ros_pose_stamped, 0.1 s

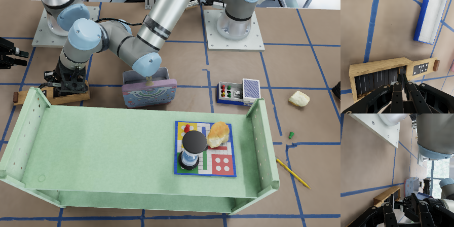R 305 -420 136, -17 85 -50, -10 49 87, 40. L 372 -310 62, -3 -50 -86, 25 -84 48, 7. Camera 889 38 807, -49 5 -87, 1 100 5
right_pose: {position: {x: 0.3049, y: -0.4199, z: 0.1359}, orientation: {x: 0.086, y: -0.862, z: -0.497, w: 0.050}}
right_gripper: {position: 0.0398}
left_pose: {position: {x: 0.3720, y: -0.3099, z: 0.0624}, orientation: {x: 0.958, y: 0.121, z: -0.046, w: 0.257}}
left_gripper: {position: 0.0073}

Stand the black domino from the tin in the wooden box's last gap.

right_pose: {position: {x: 0.3049, y: -0.4201, z: 0.1359}, orientation: {x: 0.085, y: -0.862, z: -0.497, w: 0.050}}
left_pose: {position: {x: 0.3678, y: -0.3098, z: 0.0544}, orientation: {x: 0.963, y: 0.101, z: 0.030, w: 0.249}}
left_gripper: {position: 0.0001}
